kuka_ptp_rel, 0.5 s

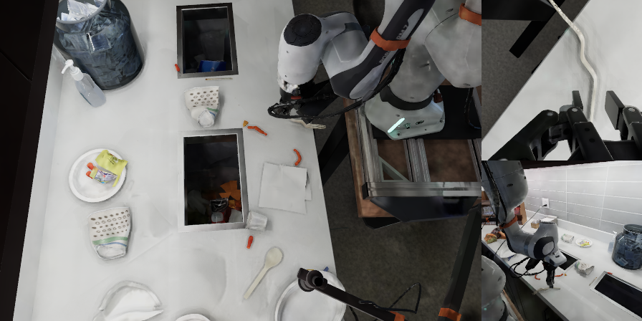R joints 15 -9 -13 -172 -16 159 64, 289 16 41, -7 -6 -100, 75 66 -9, 31. Camera 431 499 904, 0 -36 -93, -100 0 0

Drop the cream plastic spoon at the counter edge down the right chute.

PTP_REL {A1 -0.22, A2 3.51, A3 0.25, A4 0.27, A5 0.17, A6 3.23, A7 -0.01}
GRIP(29.7)
